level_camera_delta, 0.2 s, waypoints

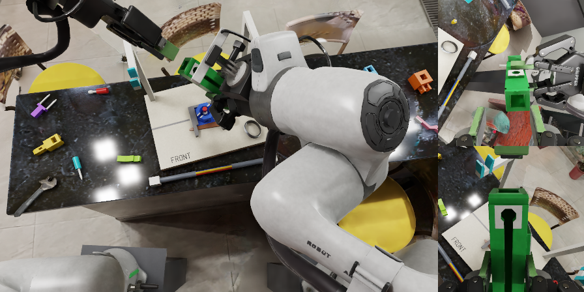R -8 517 294, -49 71 50, 47 -27 84, 33. L -99 453 328, 72 66 -21, 49 -70 -52, 47. Camera 917, -1 95 32, 100 1 0

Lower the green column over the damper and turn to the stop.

R489496512502501501467 L500500500500500500501
